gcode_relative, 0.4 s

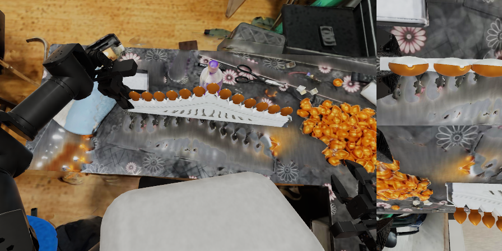R 265 -480 122, 85 20 -49, 50 2 87, 84. L 437 261 44, -22 -37 -90, -97 0 23, 18. Camera 159 12 903, 24 2 -97, 10 -99 0

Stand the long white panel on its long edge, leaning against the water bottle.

T1 G91 G1 X0.0 Y0.0 Z0.0 A0.0 B0.0 C0.0 S83.9
T2 G91 G1 X0.3 Y-0.3 Z0.1 A0.0 B0.0 C0.0 S0.0
